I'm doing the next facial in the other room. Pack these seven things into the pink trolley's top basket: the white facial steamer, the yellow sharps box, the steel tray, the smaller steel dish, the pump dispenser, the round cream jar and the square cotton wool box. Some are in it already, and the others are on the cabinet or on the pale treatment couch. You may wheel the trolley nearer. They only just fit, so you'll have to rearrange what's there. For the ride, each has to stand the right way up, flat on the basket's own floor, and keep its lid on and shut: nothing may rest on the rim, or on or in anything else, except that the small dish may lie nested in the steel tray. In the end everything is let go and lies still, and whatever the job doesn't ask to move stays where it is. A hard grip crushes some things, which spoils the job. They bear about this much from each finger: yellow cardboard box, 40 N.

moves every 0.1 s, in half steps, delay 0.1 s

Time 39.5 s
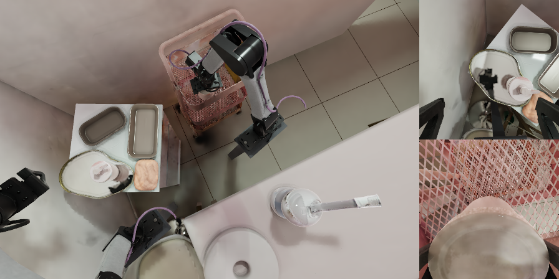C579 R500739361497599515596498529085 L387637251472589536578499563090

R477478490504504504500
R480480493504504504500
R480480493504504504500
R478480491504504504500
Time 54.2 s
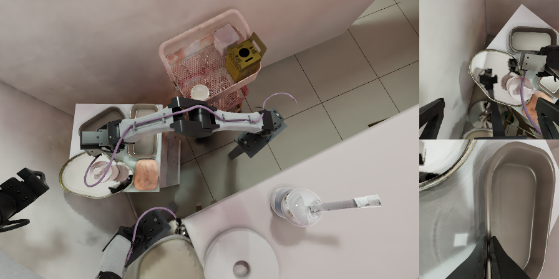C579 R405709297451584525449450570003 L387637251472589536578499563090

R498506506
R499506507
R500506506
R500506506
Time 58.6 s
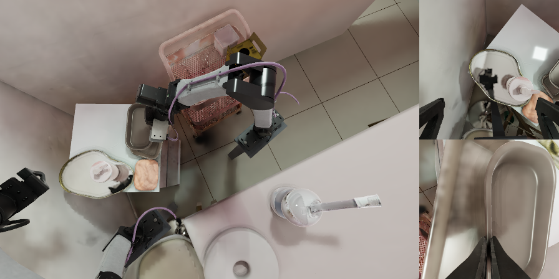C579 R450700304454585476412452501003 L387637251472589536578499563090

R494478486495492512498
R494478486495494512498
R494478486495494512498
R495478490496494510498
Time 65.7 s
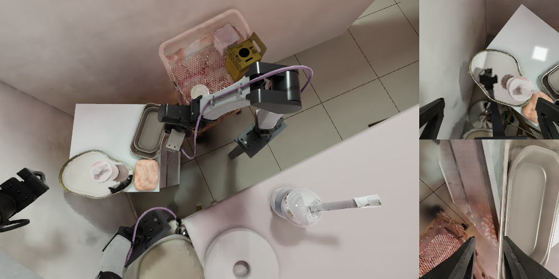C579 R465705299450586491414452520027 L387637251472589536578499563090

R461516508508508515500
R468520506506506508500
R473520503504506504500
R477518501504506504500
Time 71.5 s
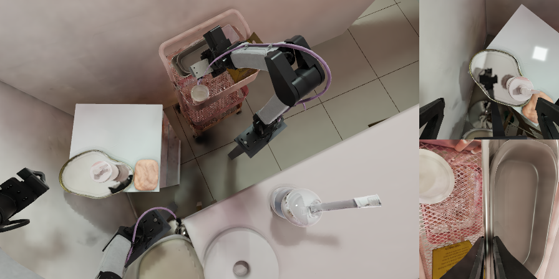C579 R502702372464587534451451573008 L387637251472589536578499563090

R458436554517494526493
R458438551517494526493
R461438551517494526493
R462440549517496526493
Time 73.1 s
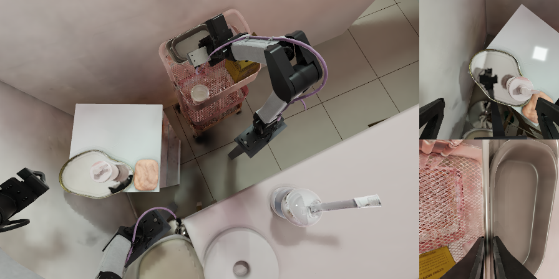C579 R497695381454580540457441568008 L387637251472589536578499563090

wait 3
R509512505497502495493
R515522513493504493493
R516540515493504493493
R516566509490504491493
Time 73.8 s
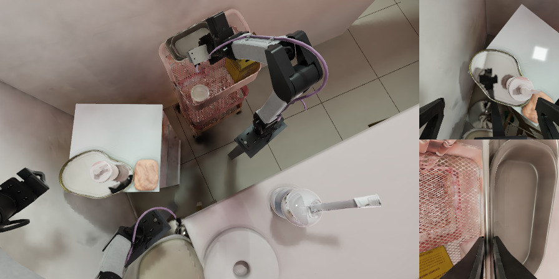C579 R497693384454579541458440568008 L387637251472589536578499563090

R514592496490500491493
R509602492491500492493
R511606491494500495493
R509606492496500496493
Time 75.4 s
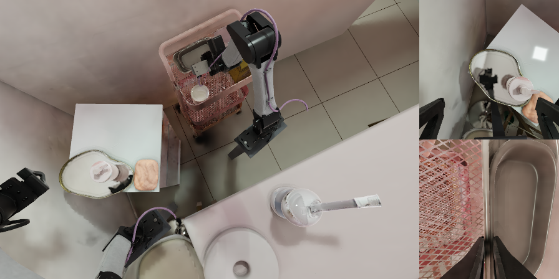C579 R499732390456580541458442570008 L387637251472589536578499563090

R509544487493498496493
R509546487493498496493
R510548485493500496493
R512550484493500496493
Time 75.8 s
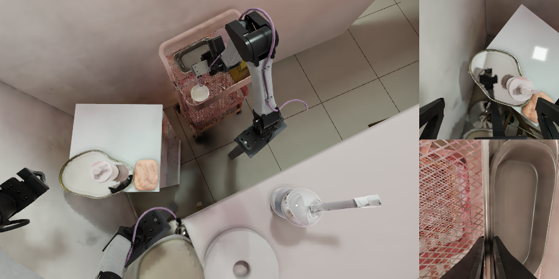C579 R499734392456580541458442569008 L387637251472589536578499563090

R512548484493500496493
R512542484493500496493
R510536482491498498493
R509532481493498496493
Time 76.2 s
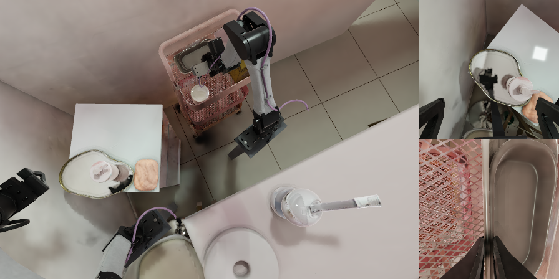C579 R500737392456580541458442569008 L387637251472589536578499563090

R510532480493498496493
R510534477491500495493
R511536475490500496493
R511532475490500496493
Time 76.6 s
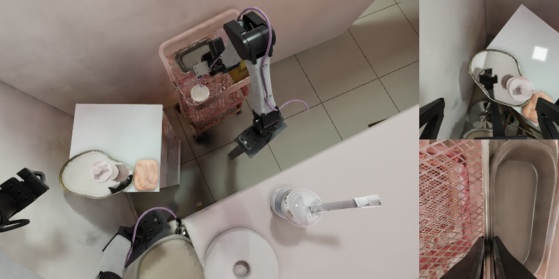C579 R500738392456580541458442569008 L387637251472589536578499563090

R509520481493500496493
R505508488
R504504490
R504504490
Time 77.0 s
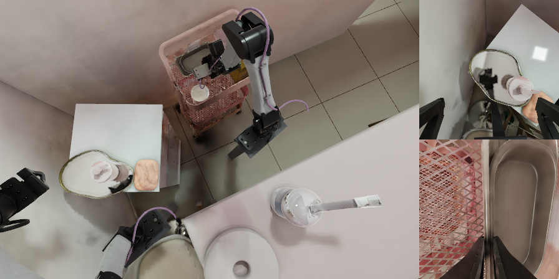C579 R500740391457582539457444571008 L387637251472589536578499563090

R504504493
R501502496
hold
hold
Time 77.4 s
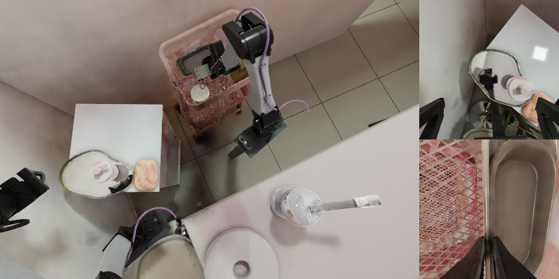C579 R501741390457582538457445571008 L387637251472589536578499563090

R502510507
R504522514
R503530521
R504530525
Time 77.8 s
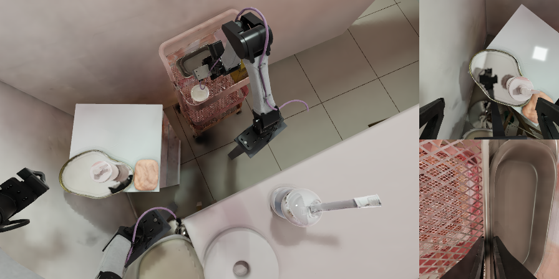C579 R501743390458583537456446572008 L387637251472589536578499563090

R503520527
R499512526
R496510523
R494510522
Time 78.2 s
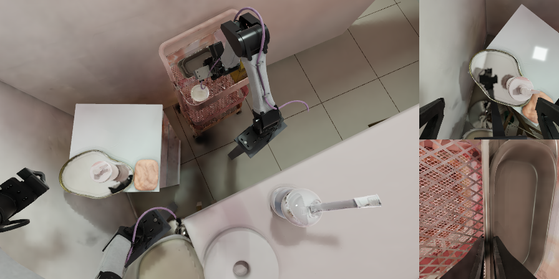C579 R503747391459584536456447573008 L387637251472589536578499563090

R496512520
R497512519
R495508517
R495502517
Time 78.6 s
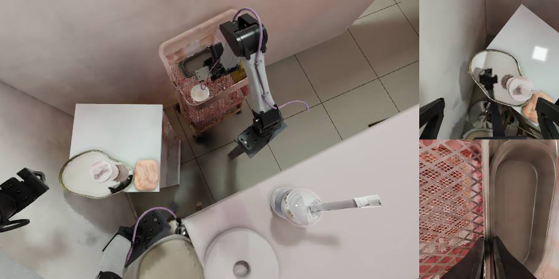C579 R502750392459584536456447573008 L387637251472589536578499563090

R498500514
R499500513
R499500513
R499500513
R501500511
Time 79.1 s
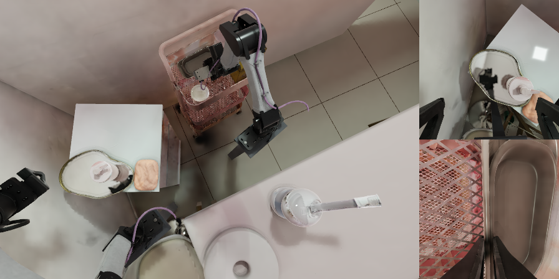C579 R502750393458583537456446572008 L387637251472589536578499563090

R499500507
R499500504
hold
R499498501501500499514
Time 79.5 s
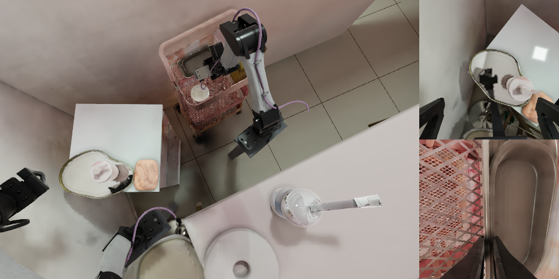C579 R502750394458583538456445571008 L387637251472589536578499563090

R500498500500500500507
R500500500499500499505
R502504494
R504504493
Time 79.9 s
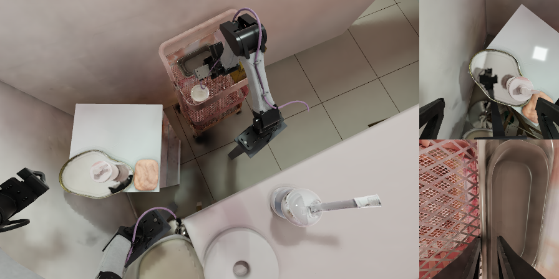C579 R501749395457581539457444570016 L387637251472589536578499563090

R504504493
R504504493
R504498493497502497513
R504492493497502497513
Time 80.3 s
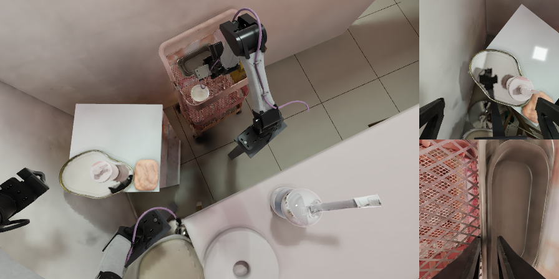C579 R501750395457582538457444571018 L387637251472589536578499563090

R508478488499502499509
R515466484
R524446476
R531434474
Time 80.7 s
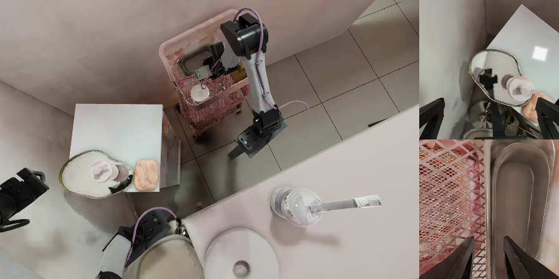C579 R503747393458582538456445571029 L387637251472589536578499563090

R526450480
R515472489
R505492491
R506500487
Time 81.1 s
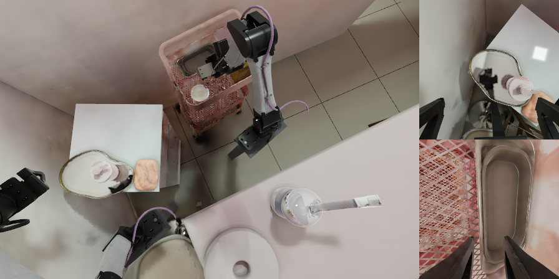C579 R505740392458581540457443571029 L387637251472589536578499563090

R505500488
R505500488
R504498493
R503496497
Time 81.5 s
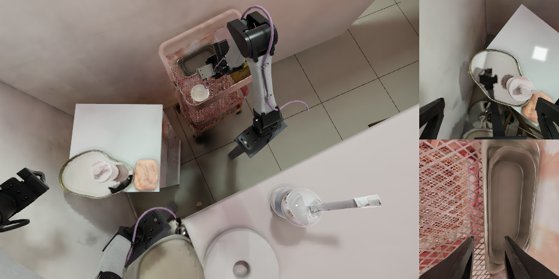C579 R506741390458583538457445572029 L387637251472589536578499563090

R500494503
R500494503
hold
hold
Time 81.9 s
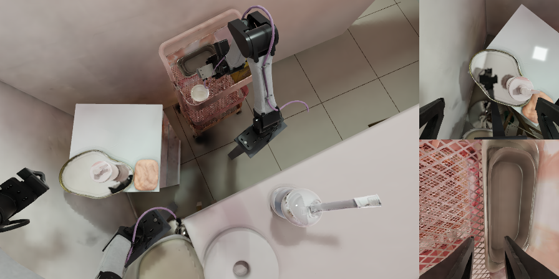C579 R506740390458582538457445571029 L387637251472589536578499563090

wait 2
R497474497
R491446495
R485416492
R478404489
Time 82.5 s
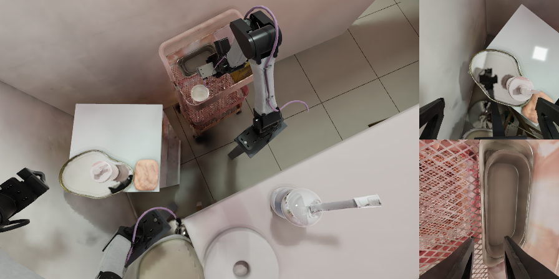C579 R506735390458582539457444571029 L387637251472589536578499563090

R471414461490500499500
R463428433480500498500
R456442405473500497505
R452446391469502499505
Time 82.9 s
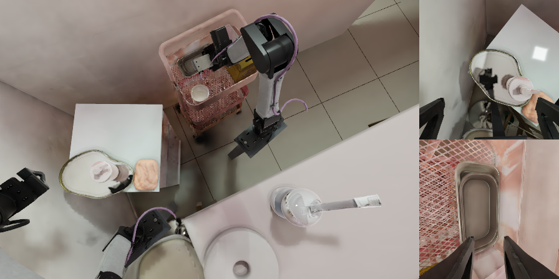C579 R499716387453580538457442569030 L387637251472589536578499563090

R449450385469504499505
R449448388469506499500
R451448390469506499500
R450442397469508499500
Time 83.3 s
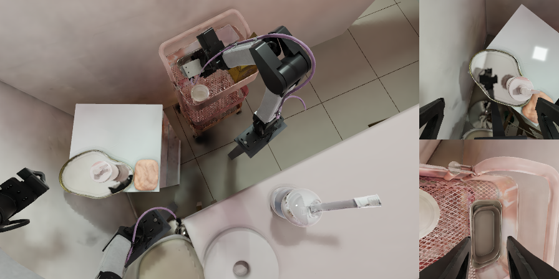C579 R488705369449582526455448573035 L387637251472589536578499563090

R445434403472508502505
R439428406473508503505
R447440415475508502505
R455452428476510500500
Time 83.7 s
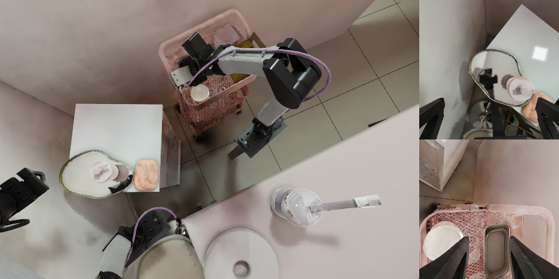C579 R478693352446583514454456577040 L387637251472589536578499563090

R461460436479510500500
R472472456484510500500
R466468457487508502500
R459464453487506502500
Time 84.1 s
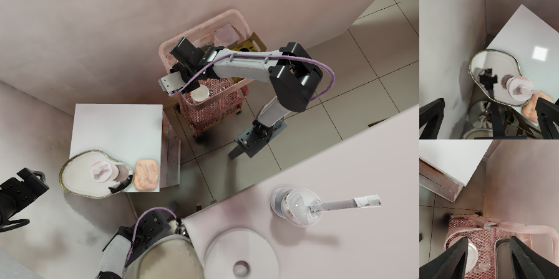C579 R472688341446584506454464581042 L387637251472589536578499563090

R447456442488504505500
R456462456490504505500
R459468456488506505500
R456472450486506504500
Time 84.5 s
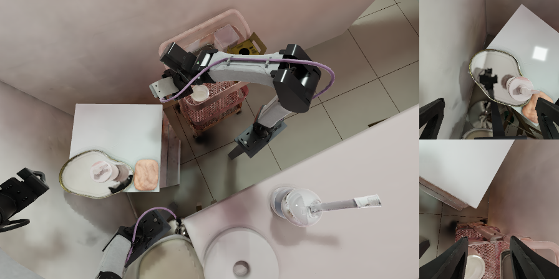C579 R466683332444583501453468582042 L387637251472589536578499563090

R445466438485504505500
R450472451488504505500
R453482450486504504500
R451492446485504502500
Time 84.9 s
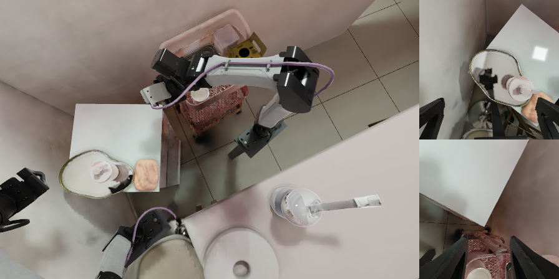C579 R460677323441581496454471584042 L387637251472589536578499563090

R441488434482504503500
R449488446486504504500
R447488448486504504500
R444490442485504505500
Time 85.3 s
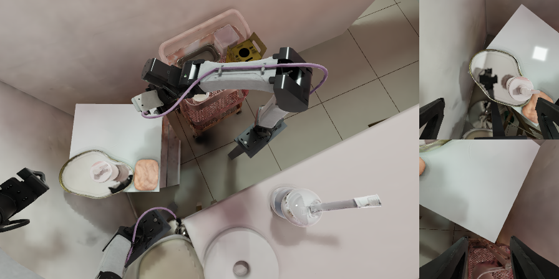C579 R454675314441580490453476585042 L387637251472589536578499563090

R432490432482502505500
R443492444485502505500
R440492444485502508500
R435492440484502509500
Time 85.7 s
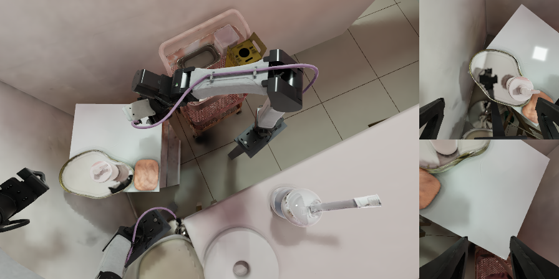C579 R449674304441579484452482586042 L387637251472589536578499563090

R426492429482502511500
R435492440485502511500
R437492439485502511500
R433492437484502512500
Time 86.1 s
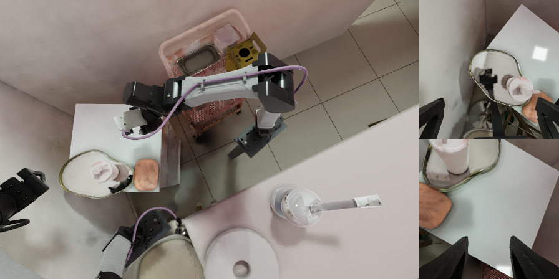C579 R442674295439577478452486587042 L387637251472589536578499563090

R422492425482502511500
R434494439485502511500
R435494437485502511500
R434494433484502512500
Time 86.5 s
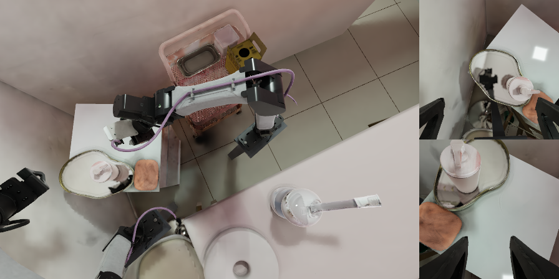C579 R436674286438574473451491587042 L387637251472589536578499563090

R426492426481500512500
R435494437485500511500
R443494444485500511500
R447494451486502509500
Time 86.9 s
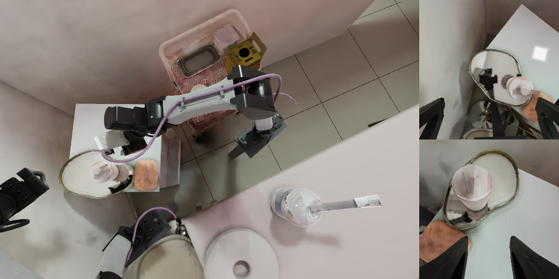C579 R429674277436570468451495587042 L387637251472589536578499563090

R448494454488502511500
R452496455489502509500
R458498460491502508500
R460498467492502506500
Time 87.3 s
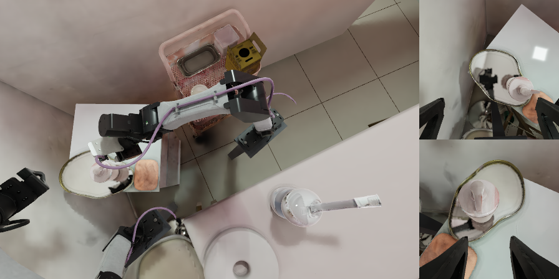C579 R425674271435567465451498587042 L387637251472589536578499563090

R463498470493502507500
R464498471493500507500
R467500471493500507500
R466500469493500507500
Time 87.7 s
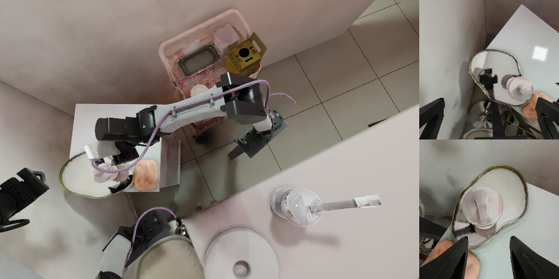C579 R422673269434566463451499587042 L387637251472589536578499563090

R469500475493502507500
R472500478495502506500
R475500483495502506500
R475500486498500506500
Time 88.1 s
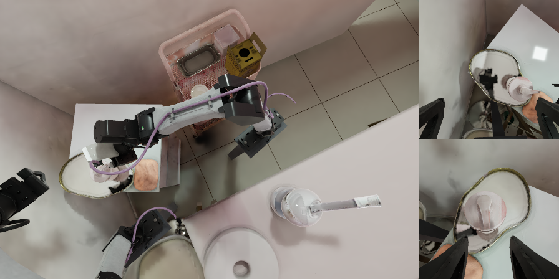C579 R421673267434565462451500587042 L387637251472589536578499563090

R475502486498500506500
R476502484498500506500
R482504487
R490500491
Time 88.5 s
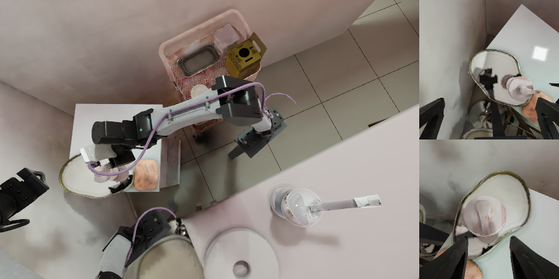C579 R419674266433564462451500587042 L387637251472589536578499563090

R491496498
R494494500
R497498503
R500502503
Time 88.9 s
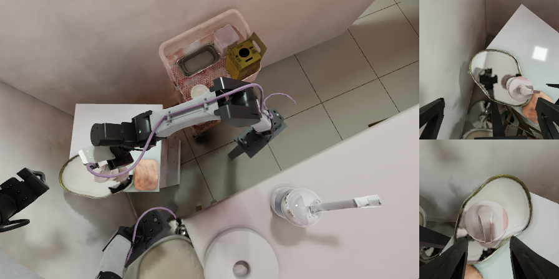C579 R418673265432562461451500587042 L387637251472589536578499563090

R502504504
R502504504
R500504503
R501504501
R501504501
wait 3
R488510492501494499500
R478518483500488497500
R470524476499486499500
R476530473500486497500
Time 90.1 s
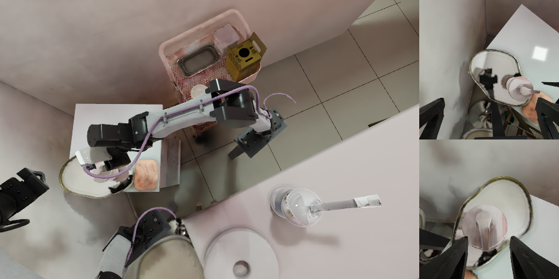C579 R415674264433562460450500586042 L387637251472589536578499563090

R489520479500490497500
R488512481500492500500
R489510479500492500500
R487510478499492501500
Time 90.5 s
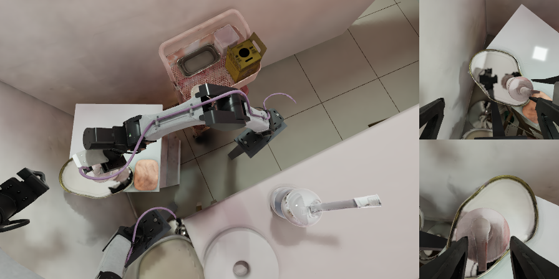C579 R411679262434563459448501585042 L387637251472589536578499563090

R493510481500494500500
R496510483
R493504483
R491504484
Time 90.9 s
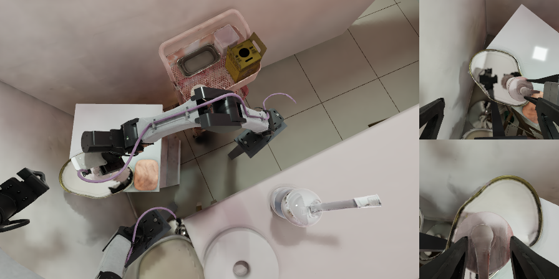C579 R410681260435564458447501585042 L387637251472589536578499563090

R489508485
R489508485
R492504488
R495500490500496503493
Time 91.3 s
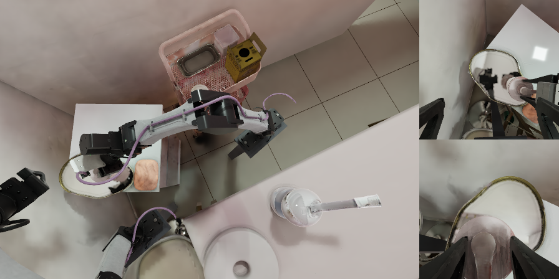C579 R408683259435564458446501584042 L387637251472589536578499563090

R498496493500496503493
R497494495500498503486
R498494493500498503486
R497494495500498503486
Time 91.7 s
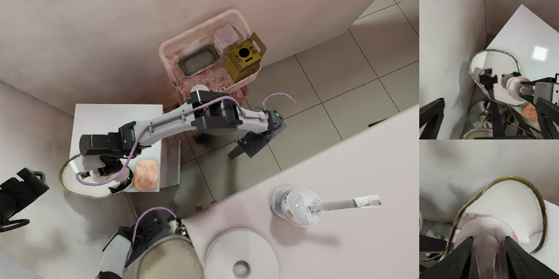C579 R408683259435564458446501584028 L387637251472589536578499563090

R497496497499498501486
R497496497499498501488
R497496497499498501493
R499496499499498501493
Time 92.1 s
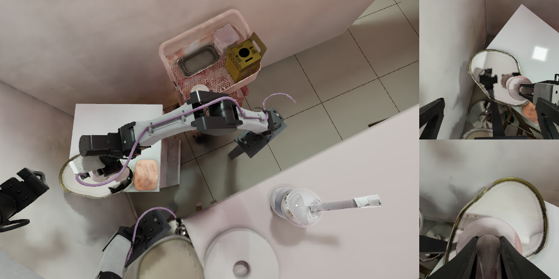C579 R408683258435563458446501584020 L387637251472589536578499563090

R500496497499498501493
hold
R500496497
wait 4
R500486500
